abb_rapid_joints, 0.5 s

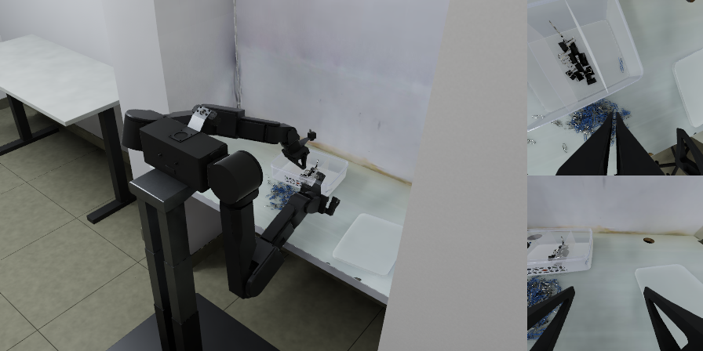R joints 1 5 -2 -113 -5 0 43, 443 -231 120, 93 0 -36, 0 -100 1, 99. L joints 71 -8 -83 79 88 50 -55, 530 -61 137, 29 -29 -91, -31 -93 19, 5. Camera -818 -1002 1214, 63 53 -56, 65 -76 0
T_ROB_R: MoveAbsJ [1.5,5.3,-1.9,-113.4,-5.1,-0.2,43.0], vmax, fine, tool0;
T_ROB_R: g_MoveTo 99.4;
T_ROB_L: MoveAbsJ [70.5,-7.8,-83.0,78.8,87.7,49.9,-55.4], vmax, fine, tool0;
T_ROB_L: g_MoveTo 5.5;

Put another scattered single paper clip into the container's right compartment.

T_ROB_R: g_MoveTo 99.3;
T_ROB_L: MoveAbsJ [68.4,2.2,-76.0,57.5,89.2,44.1,-48.8], vmax, fine, tool0;
T_ROB_L: g_MoveTo 4.7;
